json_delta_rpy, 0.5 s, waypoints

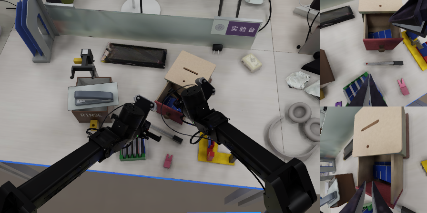R 436 -70 127, 69 26 -67, -38 -66 -65, 13. L 351 53 130, 57 -33 -76, -50 -86 0, 0. Camera 1 0 953, 44 0 -90, -1 -100 -1

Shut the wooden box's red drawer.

{"right": {"position": {"x": 8.8, "y": -50.0, "z": 43.5}, "rotation": {"roll": 15.8, "pitch": -6.9, "yaw": 3.9}, "grip": 0.28}, "left": {"position": {"x": -0.1, "y": 0.1, "z": 0.0}, "rotation": {"roll": 0.1, "pitch": 0.1, "yaw": 0.1}}}
